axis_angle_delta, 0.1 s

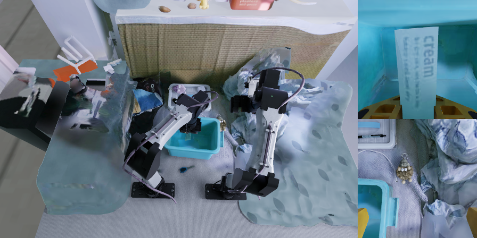R 275 -218 320, 49 0 -87, -1 -100 0, 94. L 239 11 170, 12 -2 -99, -9 -100 1, 20. Camera -188 47 994, 51 1 -86, 2 -100 0

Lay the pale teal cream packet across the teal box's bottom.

right position: 0.0 0.0 0.0
left position: -0.5 -0.4 -1.1; rotation: -0.17 -0.72 0.67 2.4; gripper: 1.5
